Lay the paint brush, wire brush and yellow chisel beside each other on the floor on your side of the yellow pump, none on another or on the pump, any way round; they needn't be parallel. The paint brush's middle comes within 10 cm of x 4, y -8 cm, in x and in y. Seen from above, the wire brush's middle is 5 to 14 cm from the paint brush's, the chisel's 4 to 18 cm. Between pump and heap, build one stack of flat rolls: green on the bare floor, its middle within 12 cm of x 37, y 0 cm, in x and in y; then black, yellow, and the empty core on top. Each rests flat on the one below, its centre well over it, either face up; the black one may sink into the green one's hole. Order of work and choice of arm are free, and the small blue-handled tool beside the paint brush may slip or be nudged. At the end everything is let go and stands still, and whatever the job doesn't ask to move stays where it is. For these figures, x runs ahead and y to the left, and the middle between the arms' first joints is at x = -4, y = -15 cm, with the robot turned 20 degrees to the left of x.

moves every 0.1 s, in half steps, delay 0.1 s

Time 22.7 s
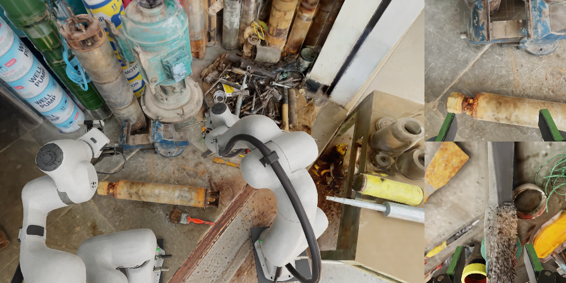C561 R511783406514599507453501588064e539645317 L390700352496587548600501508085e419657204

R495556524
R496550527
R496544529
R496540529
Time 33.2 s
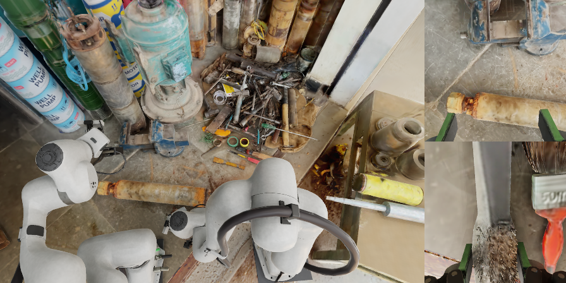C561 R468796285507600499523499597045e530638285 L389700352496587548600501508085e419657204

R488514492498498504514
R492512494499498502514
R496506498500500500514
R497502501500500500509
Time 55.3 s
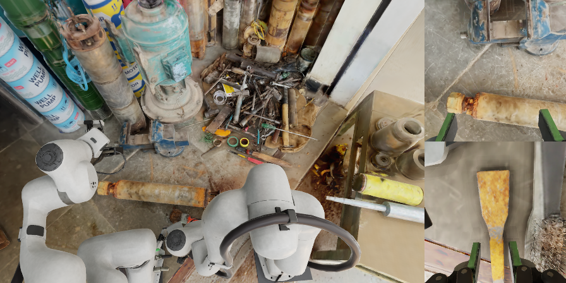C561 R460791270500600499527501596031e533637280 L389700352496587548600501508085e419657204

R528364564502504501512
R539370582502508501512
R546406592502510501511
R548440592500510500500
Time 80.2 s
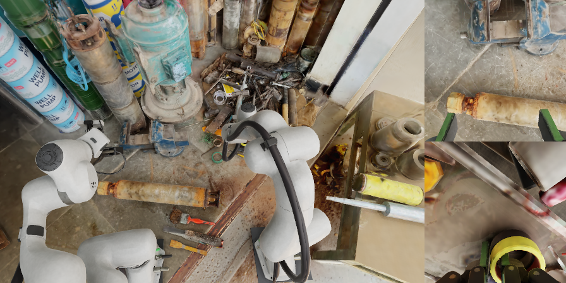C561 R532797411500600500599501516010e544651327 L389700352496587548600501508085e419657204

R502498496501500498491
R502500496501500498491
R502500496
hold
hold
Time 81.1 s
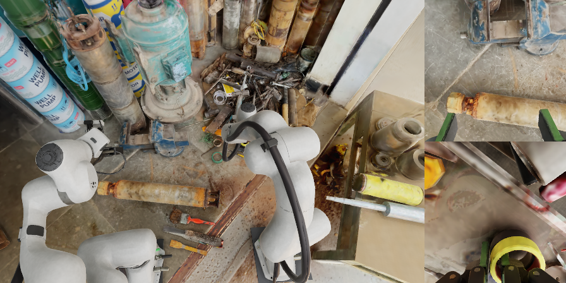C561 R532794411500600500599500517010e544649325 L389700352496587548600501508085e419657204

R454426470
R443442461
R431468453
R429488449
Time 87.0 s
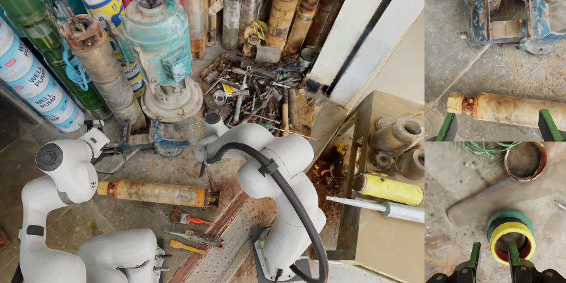C561 R492782388499600499599501515029e537643311 L390700352496587548600501508085e419657204

R537494577
R538522590
R532536594
R524544592
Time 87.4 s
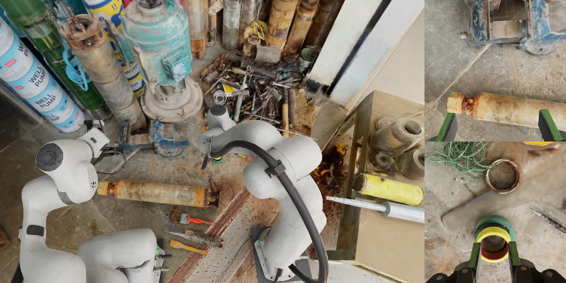C561 R499778396499600501599501515029e539642311 L390700352496587548600501508085e419657204

R514548584
R507544571
R502540563
R501534555
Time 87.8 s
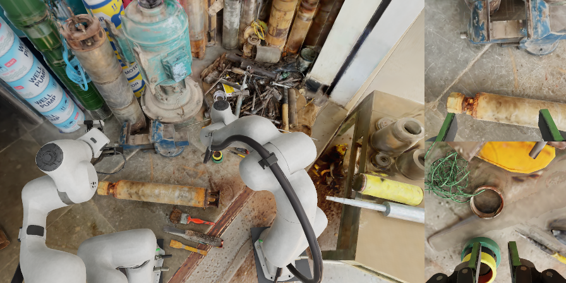C561 R502782404500600501599499515029e538646316 L390700352496587548600501508085e419657204

R500530548
R501528545
R502528543
R502528543
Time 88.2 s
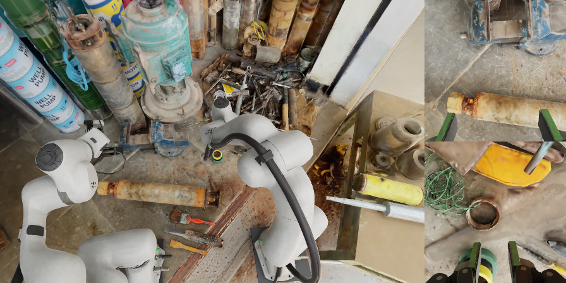C561 R502783408501600501599499515029e537647319 L390700352496587548600501508085e419657204

R502530543
R498528537
R497528531
R495526526
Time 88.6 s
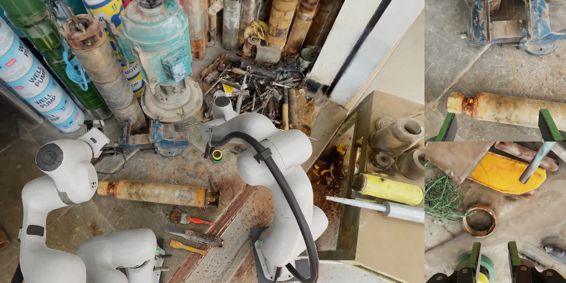C561 R503783410501600501599499515029e537648320 L390700352496587548600501508085e419657204

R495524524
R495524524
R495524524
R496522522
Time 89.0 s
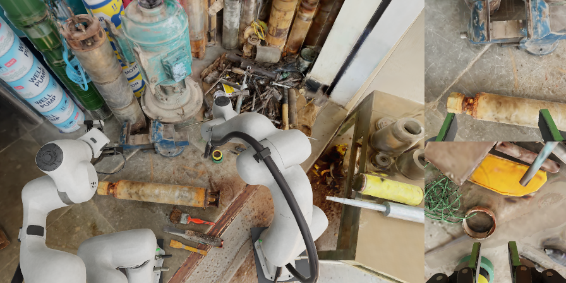C561 R503784411500600501599499516029e536650321 L390700352496587548600501508085e419657204

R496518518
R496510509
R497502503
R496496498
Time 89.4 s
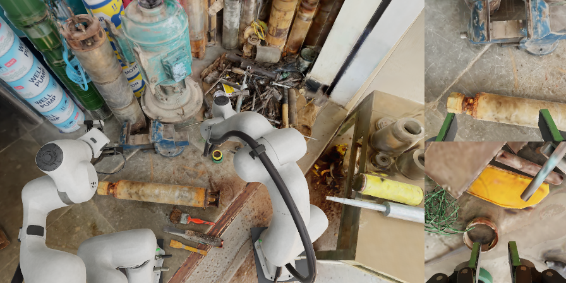C561 R503787413501600500599499516029e535652324 L390700352496587548600501508085e419657204

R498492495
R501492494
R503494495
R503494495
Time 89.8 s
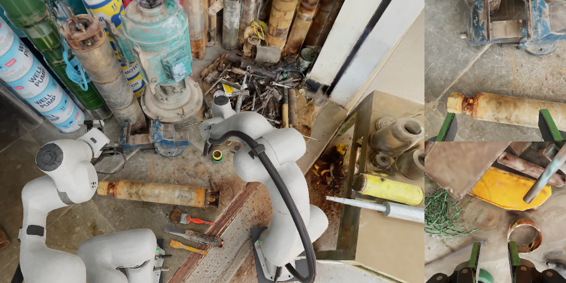C561 R502787414501600500599499516029e535652324 L390700352496587548600501508085e419657204

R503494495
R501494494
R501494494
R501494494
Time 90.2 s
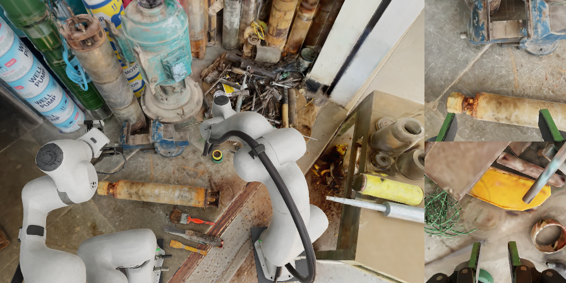C561 R502787414501600500599499516029e535652324 L390700352496587548600501508085e419657204

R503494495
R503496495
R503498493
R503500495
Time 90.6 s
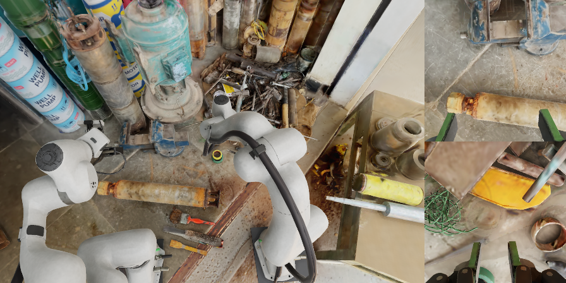C561 R502786413500600500599500516029e535652324 L390700352496587548600501508085e419657204

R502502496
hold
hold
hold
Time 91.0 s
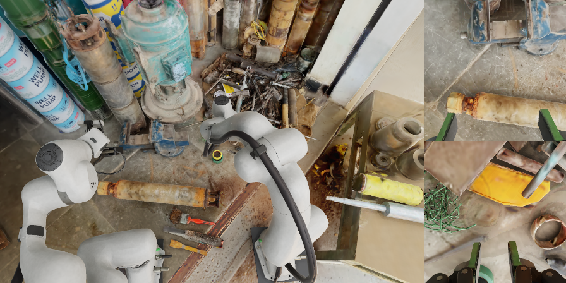C561 R503786413501600500599500516029e536651323 L390700352496587548600501508085e419657204

hold
R530496507
R559494512
R560492512
R569500512
R563508511
R545512508
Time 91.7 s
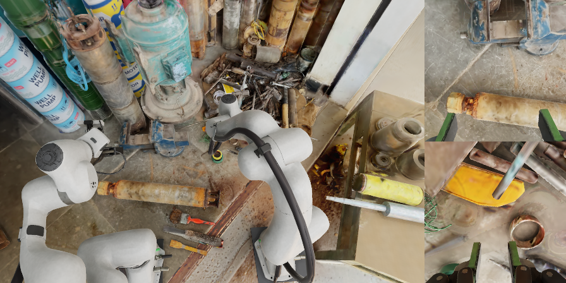C561 R513786414500600499599500516029e539650324 L390700352496587548600501508085e419657204

R526524505
R512532503
R505536504
R501534507
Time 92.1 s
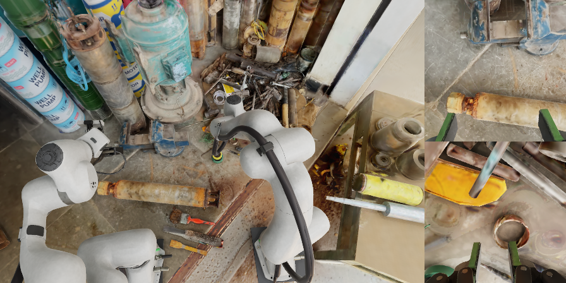C561 R516788414500600499599500516029e540650324 L390700352496587548600501508085e419657204

R499536511
R498538514
R496540514
R496542514
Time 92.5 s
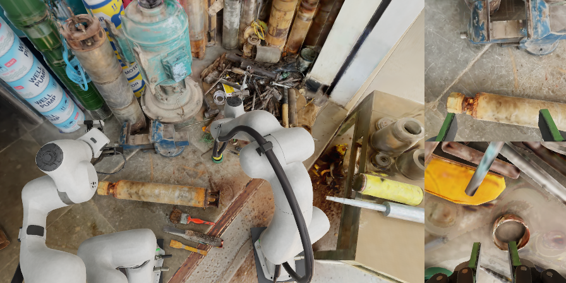C561 R517790413500600499599500516029e540651325 L390700352496587548600501508085e419657204

R498538514
R498536514
R498534514
R498530514
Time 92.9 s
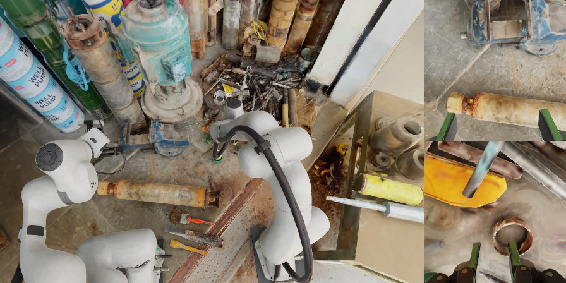C561 R517793412500600499599500516029e539652326 L390700352496587548600501508085e419657204

R498526514
R498522514
R497520516
R498518514
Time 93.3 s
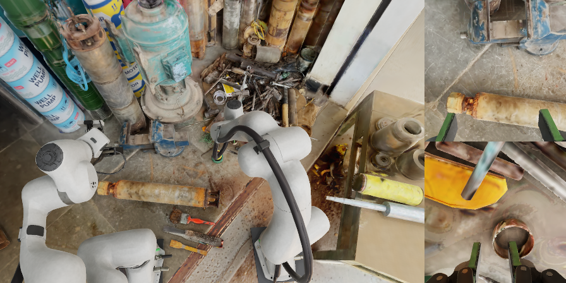C561 R517795413500600500599500516029e539653327 L390700352496587548600501508085e419657204

R496514514
R497508512
R496502509
R497498505
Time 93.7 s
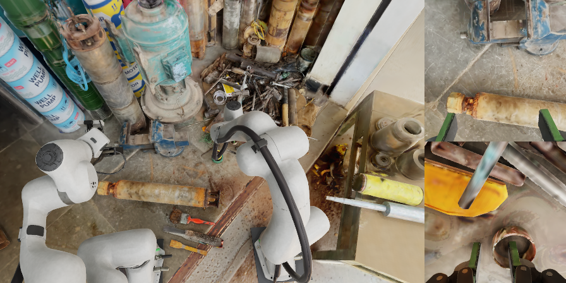C561 R516797414501600500599499516029e538655328 L390700352496587548600501508085e419657204

R499496502
hold
R502498496
R502498496
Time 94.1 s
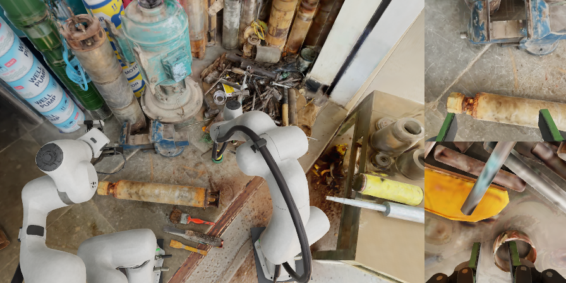C561 R516797415500600501599499516029e538655329 L390700352496587548600501508085e419657204

R502498496
R502498496
R502498496
R502498496
R502498496
R502498496497500501471
R502498496499500502471
R501498498500500500472
R499498497500500500488
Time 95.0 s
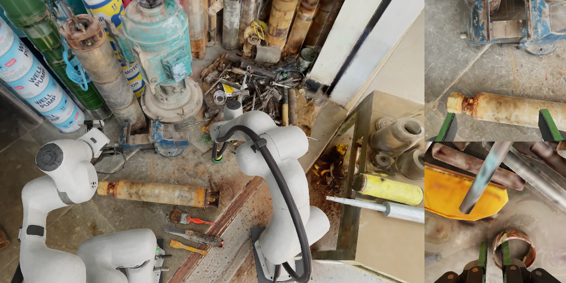C561 R517797415500600500599500516005e538655329 L390700352496587548600501508085e419657204

R499498497500500500495
R499498497500500500495
R499498497500500500495
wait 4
R499464497
R501432498
R496390494
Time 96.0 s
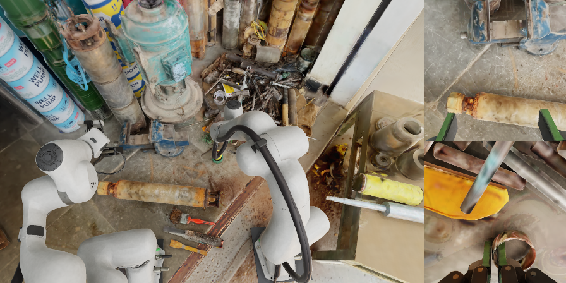C561 R516795414500600500599500516005e539653327 L390700352496587548600501508085e419657204

R496362489
R482384467
R470418446
R460456429503502495495
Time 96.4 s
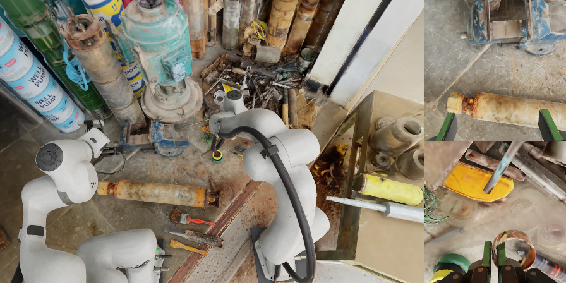C561 R512777413497600499598503517005e542646320 L390700352496587548600501508085e419657204

R455486420502502492495
R454500419502502492495
R454502424503502493495
R452502427504502495495
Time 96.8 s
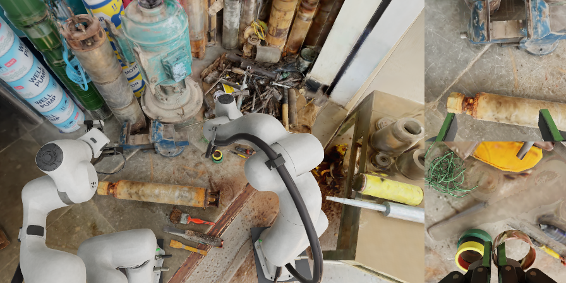C561 R502775401499600497599502517005e541642313 L390700352496587548600501508085e419657204

R454500433506502496495
R461500442508502497495
R469500453508502497495
R485498471508502497495
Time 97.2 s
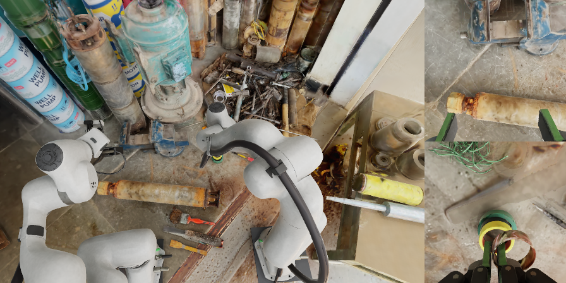C561 R494776391499600497599501517005e540641309 L390700352496587548600501508085e419657204

R494508484507502499495
R499514493507502499495
R500520496507502499495
R497522497505502498495
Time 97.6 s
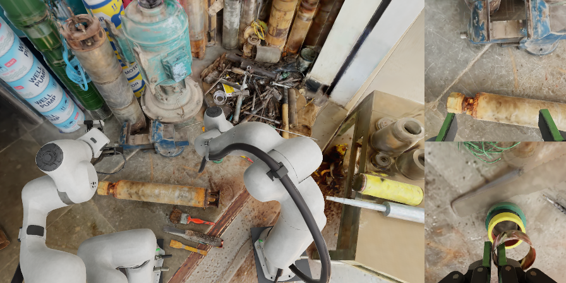C561 R493778388499600497598501517005e540641308 L390700352496587548600501508085e419657204

R496522498505502498495
R497524503505504498495
R497528505505504498495
R497532507505504498495
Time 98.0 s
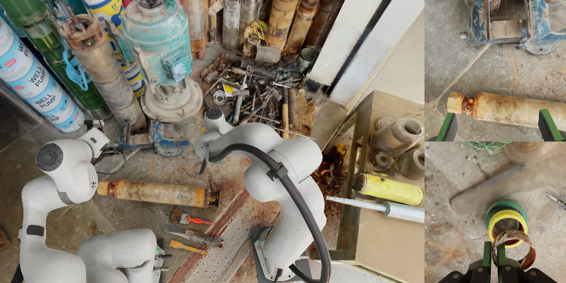C561 R493779386499600497598501518005e539641308 L390700352496587548600501508085e419657204

R496532509505502498495
R495526511505502498495
R495522511505504498495
R495518511505504498495
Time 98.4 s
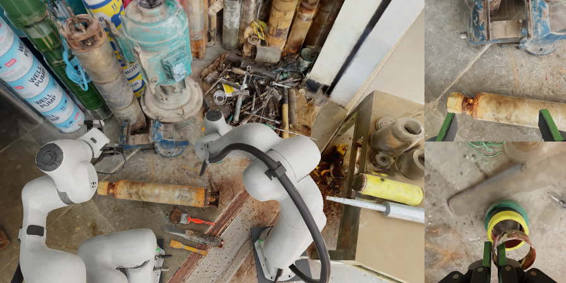C561 R493781386500600497598501518005e539641309 L390700352496587548600501508085e419657204

R495516511505504498495
R495514511505502498495
R496514509
R498510508
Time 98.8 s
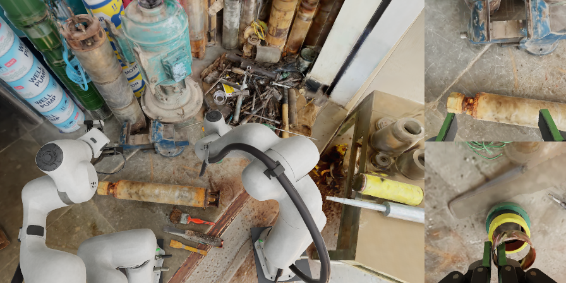C561 R492782387499600499599501516005e538642309 L390700352496587548600501508085e419657204

R501506507
R503500508
R503496508
R502496505
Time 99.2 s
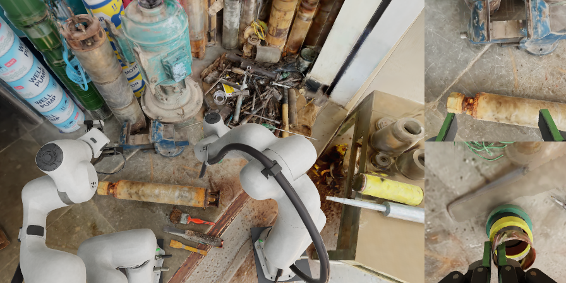C561 R493783387500600500599500516005e537642310 L390700352496587548600501508085e419657204

R500496504
hold
hold
hold
